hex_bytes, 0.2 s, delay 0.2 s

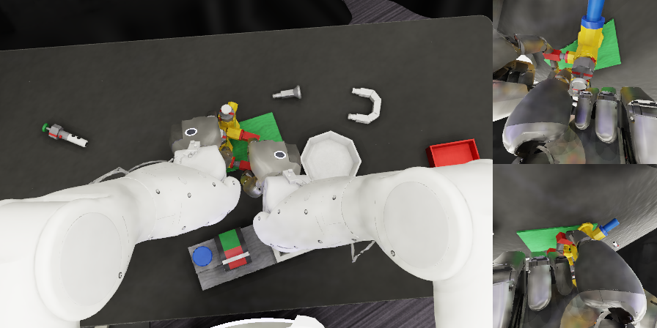R 5 907 226, -27 96 9, -32 0 -95, 13, tips -45 -88 195, -44 -107 194, -28 -76 99, -8 -78 92, 10 -84 81. L -52 886 271, 15 98 11, -50 -2 87, 29, tips -44 81 199, -43 122 200, -19 77 101, 2 79 94, 19 86 84. Camera 956, 0 97 25, 100 0 0

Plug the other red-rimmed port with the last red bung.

7DE7FD807800800800FFF800800800800800800800800800800800800800800800800800800800800800FFF800800800800800800800800800800800800800800800
